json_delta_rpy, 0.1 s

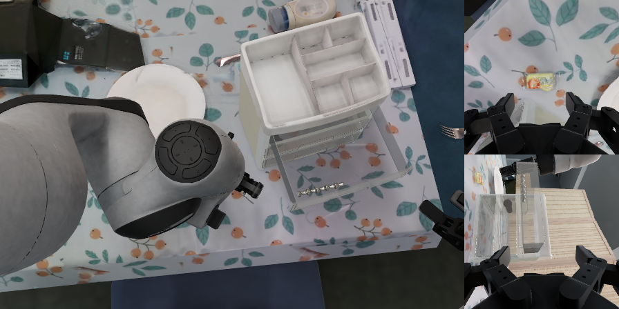R 267 -393 167, 67 73 14, -10 -10 99, 85. L 348 -65 91, 21 -14 -97, 54 84 0, 66. Camera 109 -60 858, 34 -1 -94, -4 -100 0

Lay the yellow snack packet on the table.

{"done": true}
